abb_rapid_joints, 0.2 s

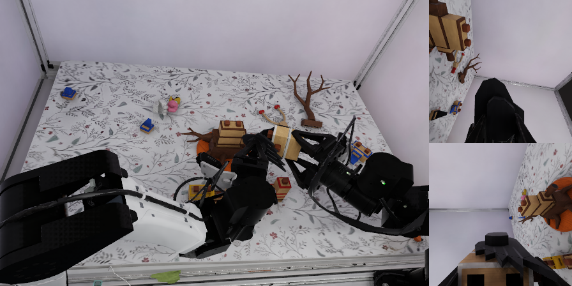R joints 64 78 33 34 26 93, 256 -81 220, 81 57 -16, -10 -12 -99, 74. L joints -74 103 49 49 -54 -105, 247 9 219, 93 -36 -3, 9 17 98, 29. Camera -122 206 699, 62 -18 -77, -10 -98 15
T_ROB_R: MoveAbsJ [64.0,77.9,33.4,33.8,25.6,92.5], vmax, fine, tool0;
T_ROB_R: g_MoveTo 74.4;
T_ROB_L: MoveAbsJ [-74.5,102.6,48.8,49.0,-54.0,-104.8], vmax, fine, tool0;
T_ROB_L: g_MoveTo 29.4;

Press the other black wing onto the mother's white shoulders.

T_ROB_R: MoveAbsJ [63.8,77.9,33.0,34.1,25.8,92.8], vmax, fine, tool0;
T_ROB_R: g_MoveTo 61.4;
T_ROB_L: MoveAbsJ [-75.1,102.6,48.1,48.0,-54.0,-104.5], vmax, fine, tool0;
T_ROB_L: g_MoveTo 17.4;
